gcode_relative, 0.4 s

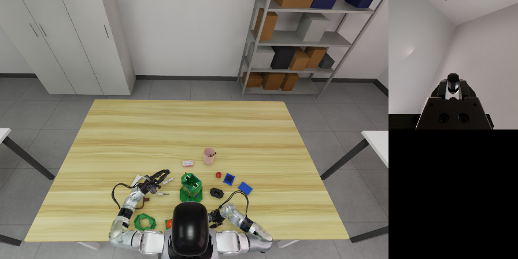R 140 -103 38, -12 49 -87, -97 -25 0, 42. L 291 124 302, 47 -78 40, 37 59 71, 15. Camera -130 5 1116, 65 -2 -76, 0 -100 3

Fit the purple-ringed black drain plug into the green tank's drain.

T1 G91 G1 X-1.1 Y-0.9 Z-2.0 A-0.2 B0.2 C-0.3 S41.7
T2 G91 G1 X0.0 Y0.0 Z0.0 A0.0 B0.0 C0.0 S0.0
